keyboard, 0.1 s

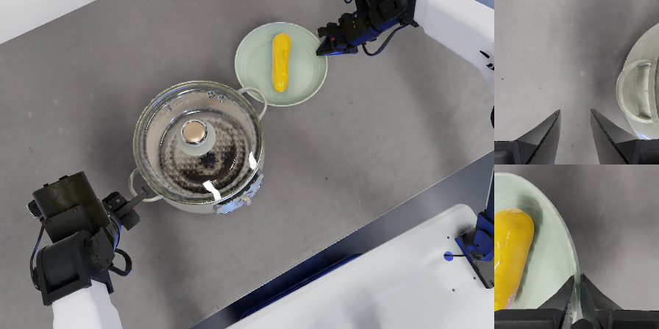R 155 743 422, -56 83 0, 80 54 24, 4. L -231 640 60, -23 93 28, 77 0 64, 25. Camera 809, 0 97 23, 100 0 0

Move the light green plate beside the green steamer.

R> a10 f2 w8 x4
